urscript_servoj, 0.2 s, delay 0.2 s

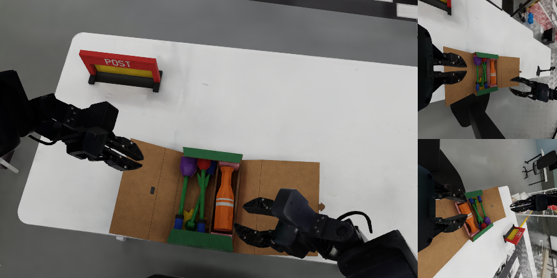R joints 15 -29 24 -135 14 50 50, 276 -36 146, 21 67 -71, 93 -36 -6, 36. L joints -84 69 -116 -100 37 4 -45, 372 223 162, -5 -58 -81, -100 3 4, 10. Camera 141 28 926, 37 4 -93, 12 -99 0
servoj([0.2599, -0.5068, 0.4270, -2.3515, 0.2471, 0.8788, 0.8679]) # right
rq_move(163) # right
servoj([-1.4737, 1.2051, -2.0272, -1.7438, 0.6536, 0.0734, -0.7778]) # left
rq_move(229) # left

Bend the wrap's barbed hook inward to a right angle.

servoj([0.3402, -0.4720, 0.1583, -2.3075, 0.0627, 0.8419, 0.9646]) # right
rq_move(177) # right
servoj([-1.3460, 1.2359, -2.0560, -1.5148, 0.6415, -0.2570, -0.7831]) # left
rq_move(255) # left
